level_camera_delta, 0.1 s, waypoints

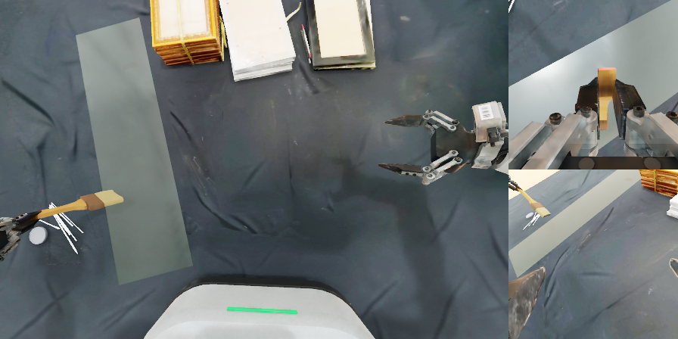R 233 393 97, -89 41 18, 32 31 89, 101. L -547 483 -55, -9 91 41, 15 -39 91, 11. Camera 701, -4 99 11, 100 4 0

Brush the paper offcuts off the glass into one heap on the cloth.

R500500499499500500499 L517500506502503502489
